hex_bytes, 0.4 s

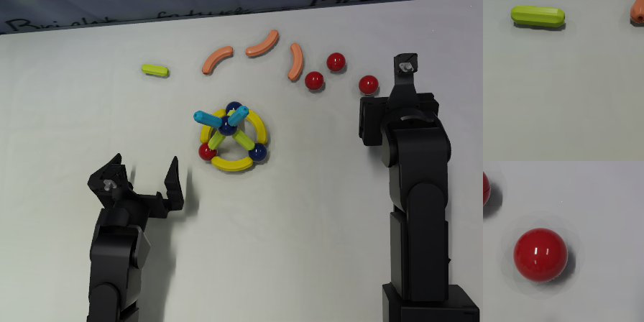R 158 674 260, -1 73 69, 100 0 2, 58. L -250 688 173, 7 38 92, 100 1 -8, 99. Camera 752, -12 96 24, 99 12 0

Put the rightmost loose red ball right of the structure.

8477C48378207BD7E868E800800800800800800018
